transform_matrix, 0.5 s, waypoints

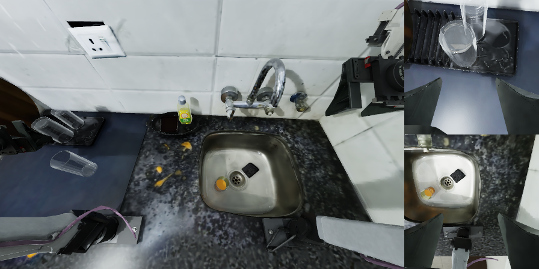R 274 -355 297, 43 0 -90, 0 -100 0, 87. L 274 611 131, 83 12 -54, 11 -99 -5, 86. Camera 53 2 543, 51 1 -86, 1 -100 0
right matrix: 0.902 -0.003 0.432 0.274 -0.002 -1.000 -0.004 -0.355 0.432 0.003 -0.902 0.297; gripper: 0.087
left matrix: 0.546 0.108 0.831 0.274 0.021 -0.993 0.115 0.611 0.837 -0.045 -0.545 0.131; gripper: 0.086

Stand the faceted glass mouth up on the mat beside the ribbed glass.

right matrix: 0.901 -0.003 0.433 0.274 -0.002 -1.000 -0.004 -0.355 0.433 0.003 -0.901 0.297
left matrix: 0.254 0.121 0.960 0.260 0.051 -0.992 0.111 0.627 0.966 0.020 -0.258 0.105; gripper: 0.087
